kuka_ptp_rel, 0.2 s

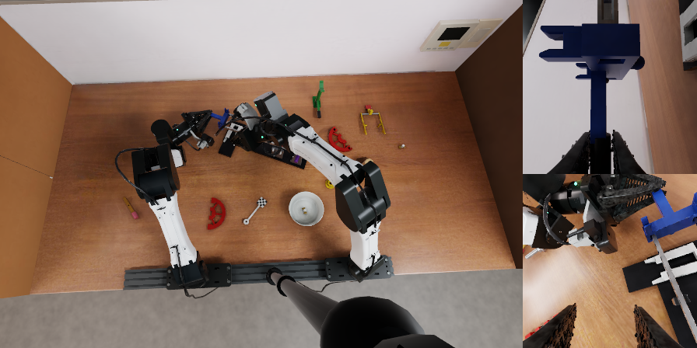R joints 32 120 95 -26 -31 1, 412 110 162, 19 72 -67, 72 -57 -41, 40. L joints 13 146 77 69 66 91, 545 213 93, 60 -80 0, 2 1 -100, 13. Camera 29 56 949, 31 -2 -95, -5 -100 0

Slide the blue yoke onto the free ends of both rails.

R: GRIP(39.8)
L: PTP_REL {A1 -0.33, A2 -0.27, A3 -0.49, A4 0.21, A5 -0.31, A6 0.01}
L: GRIP(0.0)
